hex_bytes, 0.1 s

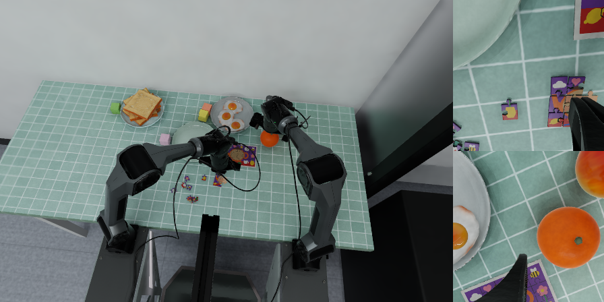R 180 878 543, 12 97 22, 88 0 -48, 99. L -8 939 407, 0 100 -1, 98 0 -20, 0. Camera 979, 2 89 46, 100 -2 0

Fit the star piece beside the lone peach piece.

800800800800800800000800800800800800800FFF
